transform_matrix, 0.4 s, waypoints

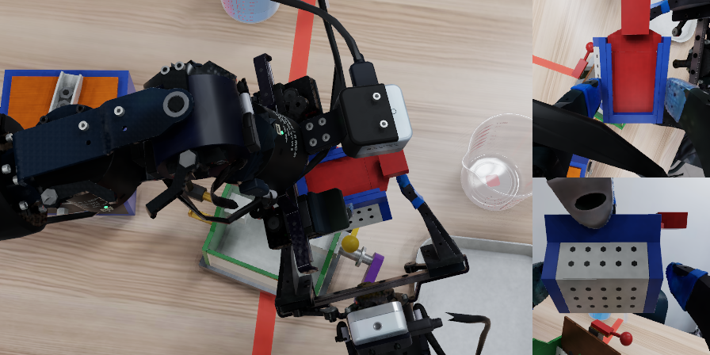R 284 -59 232, 82 38 43, 32 -92 20, 89. L 284 -45 268, 18 -47 -86, -95 -32 -2, 49. Camera 57 -20 913, 33 4 -94, 13 -99 0
right matrix: -0.475 0.325 0.818 0.284 0.022 -0.925 0.380 -0.059 0.880 0.198 0.432 0.232; gripper: 0.089
left matrix: 0.269 -0.946 0.179 0.284 -0.820 -0.322 -0.473 -0.045 0.506 -0.020 -0.863 0.268; gripper: 0.049

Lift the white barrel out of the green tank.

right matrix: -0.483 0.327 0.812 0.285 0.019 -0.924 0.383 -0.057 0.875 0.200 0.440 0.233; gripper: 0.045
left matrix: 0.271 -0.946 0.179 0.284 -0.817 -0.325 -0.477 -0.045 0.509 -0.017 -0.861 0.268; gripper: 0.030
